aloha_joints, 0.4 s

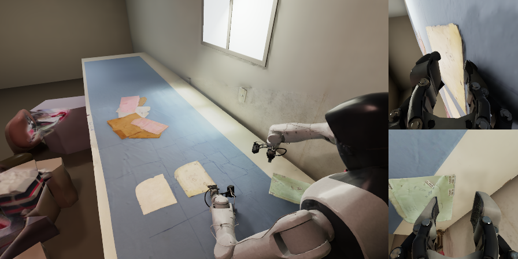R joints 26 -76 -50 -60 21 -6 64, 560 -227 151, 13 -19 -97, 67 -70 23, 50. L joints 56 -59 -40 -71 132 -6 -11, 591 201 22, 86 -26 -45, -43 13 -90, 32. Camera -166 680 1077, 76 -35 -55, -42 -91 0
[0.973, -1.026, -0.698, -1.246, 2.307, -0.107, -0.191, 0.26, 0.450, -1.326, -0.873, -1.051, 0.373, -0.104, 1.114, 0.42]

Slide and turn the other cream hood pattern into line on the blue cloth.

[0.973, -1.026, -0.698, -1.246, 2.307, -0.107, -0.191, 0.28, 0.543, -1.399, -1.091, -1.051, 0.567, -0.126, 1.009, 0.42]
